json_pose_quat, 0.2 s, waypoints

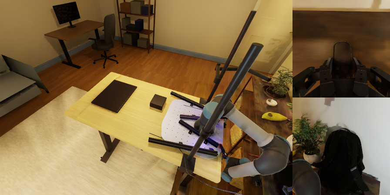R 580 -24 27, 69 -3 -72, -4 -100 1, 41. Camera -168 -718 1351, -29 66 -69, 92 40 0
{"arm": {"position": [0.580, -0.024, 0.027], "rotation": [0.011, 0.927, -0.018, 0.374], "gripper": 0.041}}

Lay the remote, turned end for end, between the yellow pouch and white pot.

{"arm": {"position": [0.563, -0.007, 0.047], "rotation": [0.014, 0.929, 0.019, 0.369], "gripper": 0.001}}
